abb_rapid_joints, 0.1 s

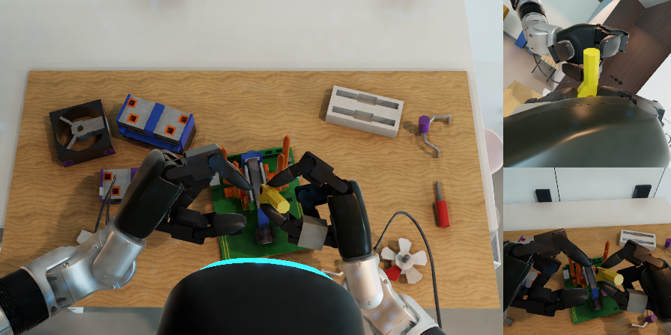R joints -6 -29 43 0 5 -28 -32, 250 8 180, 3 98 18, 79 -13 60, 18, tips -30 72 134, -28 97 126, -56 40 57. L joints -14 62 -51 -20 -9 -26 39, 223 36 222, 0 -99 -17, 74 -12 66, 29, tips 2 64 132, 5 101 134, 43 42 57. Camera 0 0 859, 38 4 -92, 9 -100 -1
T_ROB_R: MoveAbsJ [-6.1,-29.1,43.5,-0.2,4.8,-28.1,-31.7], vmax, fine, tool0;
T_ROB_R: g_MoveTo 18.4;
T_ROB_R: Set_thumb [-29.8,71.9,133.8];
T_ROB_R: Set_index [-28.1,96.9,125.9];
T_ROB_R: Set_middle [-56.3,40.4,56.8];
T_ROB_L: MoveAbsJ [-14.4,62.5,-51.4,-20.0,-8.7,-26.1,38.8], vmax, fine, tool0;
T_ROB_L: g_MoveTo 29.1;
T_ROB_L: Set_thumb [2.3,64.3,131.7];
T_ROB_L: Set_index [4.9,100.6,134.4];
T_ROB_L: Set_middle [43.5,42.1,57.1];

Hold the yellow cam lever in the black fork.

T_ROB_R: g_MoveTo 0.0;
T_ROB_R: Set_thumb [-29.8,71.7,133.8];
T_ROB_R: Set_index [-28.2,97.1,126.0];
T_ROB_L: MoveAbsJ [-14.5,62.8,-51.0,-19.6,-9.4,-26.0,38.6], vmax, fine, tool0;
T_ROB_L: g_MoveTo 35.1;
T_ROB_L: Set_thumb [2.1,64.9,131.6];
T_ROB_L: Set_index [4.8,100.0,134.3];
